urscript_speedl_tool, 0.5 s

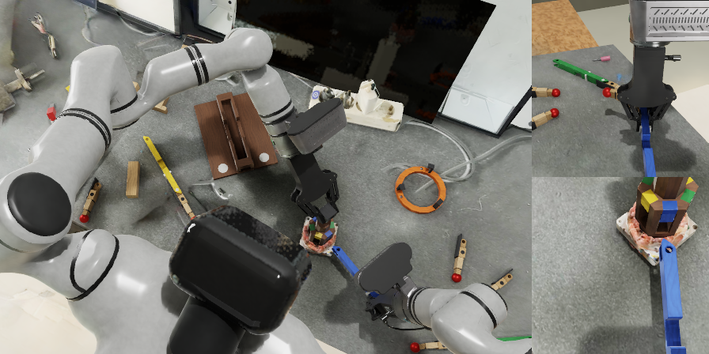R 212 958 140, -16 97 21, 80 0 60, 12. L 109 843 277, 43 71 -56, -80 0 -61, 24. Camera 1013, 0 93 38, 100 0 0

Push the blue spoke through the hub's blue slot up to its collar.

speedl(in_tool([0.013, 0.000, 0.008, 0.00, 0.00, 0.00]), a=5) # right
rq_move(255) # right
speedl(in_tool([0.000, 0.000, 0.000, 0.00, 0.00, 0.00]), a=5) # left
rq_move(255) # left
